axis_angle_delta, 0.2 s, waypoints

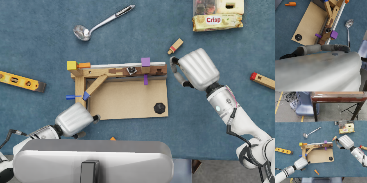R 414 -151 293, 6 52 -85, 84 44 33, 0, tips 6 102 106, -9 108 141, -17 78 93, -35 75 87, -51 83 81. L 255 125 130, -28 -33 -90, 70 -71 4, 41, tips 0 87 125, 19 123 151, 18 81 75, 34 84 74, 51 87 68. Camera 226 -42 1136, 15 0 -99, 0 -100 0

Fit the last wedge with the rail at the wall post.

right position: -0.1 -2.6 0.0; rotation: -0.85 -0.21 0.49 2.2; index: 0.0 0.0 0.0; middle: 0.0 0.0 0.0; ring: 0.0 0.0 0.0; little: 0.0 0.0 0.0
left position: -0.9 -1.9 -1.0; rotation: -0.24 0.91 -0.34 1.5; gripper: 3.8; thumb: 0.0 0.0 -0.1; middle: 0.0 0.0 0.0; ring: 0.0 0.0 0.0; little: 0.0 0.0 0.0
